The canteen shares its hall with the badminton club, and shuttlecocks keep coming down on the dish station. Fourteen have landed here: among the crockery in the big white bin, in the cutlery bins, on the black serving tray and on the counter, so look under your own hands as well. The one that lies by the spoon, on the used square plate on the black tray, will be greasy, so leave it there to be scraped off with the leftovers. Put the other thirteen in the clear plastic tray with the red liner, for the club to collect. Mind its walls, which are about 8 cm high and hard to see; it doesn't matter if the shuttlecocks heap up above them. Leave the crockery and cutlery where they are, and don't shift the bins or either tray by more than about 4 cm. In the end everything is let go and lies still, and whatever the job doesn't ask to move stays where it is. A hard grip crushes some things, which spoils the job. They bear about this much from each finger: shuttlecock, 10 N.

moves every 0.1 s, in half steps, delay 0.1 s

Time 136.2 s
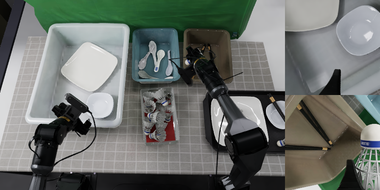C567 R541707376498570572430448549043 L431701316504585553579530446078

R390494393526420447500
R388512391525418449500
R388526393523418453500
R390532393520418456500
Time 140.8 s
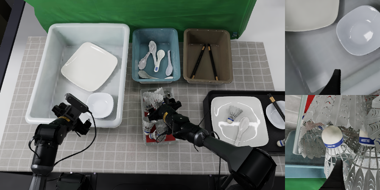C567 R505726334466570563411497455066 L431701316504585553579530446078

R566446463492522511500
R609452461488548525500
R637462463485566536500
R646472470481580546500
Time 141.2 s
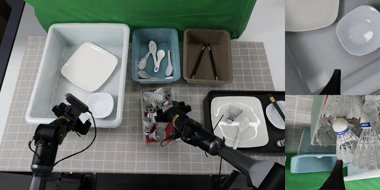C567 R519716327470568566405483474066 L431701316504585553579530446078

R641476474482584552500
R627478476484586556500
R621480477486586557500
R612482478488584557500
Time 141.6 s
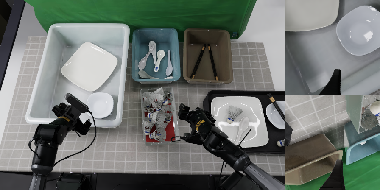C567 R541710324482566573413454520066 L431701316504585553579530446078

R608484477490584557500
R602486478493584560500
R598486478493586560500
R594486479496586558500
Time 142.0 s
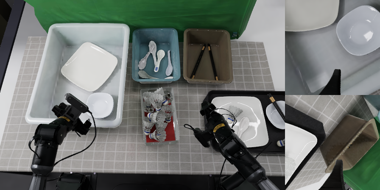C567 R558706321496565576451432555066 L431701316504585553579530446078

R592488479496586558500
R590490479498588556500
R588488480500588555500
R585494482501590553500
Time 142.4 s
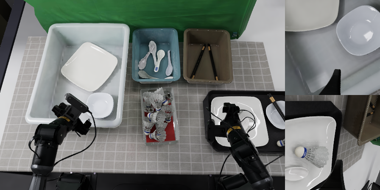C567 R574705318513568572505427568066 L431701316504585553579530446078

R583500482499590550500
R581510481497592548500
R579516481495592546500
R578526481494594544500
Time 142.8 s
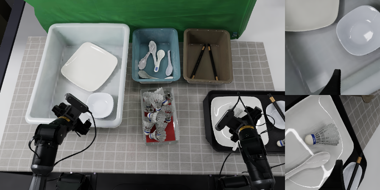C567 R588705314529573561555435552066 L431701316504585553579530446078

R578530481492594543500
R576532481492596541500
R575532483492596539500
R576532481495596536500
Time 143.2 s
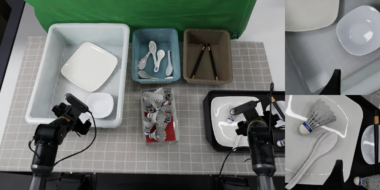C567 R599709311538582542585451520066 L431701316504585553579530446078

R578532481495596534500
R578534479495598532500
R578534479497598532500
R580536479498600530500
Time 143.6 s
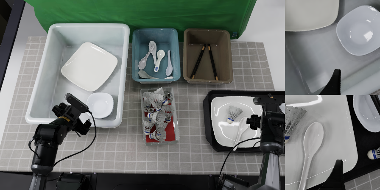C567 R614716308537592515589469466066 L431701316504585553579530446078

R582538477498600528500
R586538478499598524500
R588538476499598522500
R586540476501592520500
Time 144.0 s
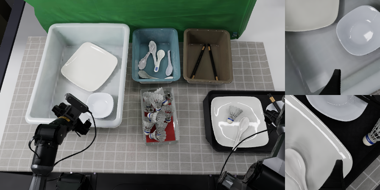C567 R629722305527596496561480423066 L431701316504585553579530446078

R584540476499586518500
R576542477500576516500
R570542480498568516500
R557544480498554514500
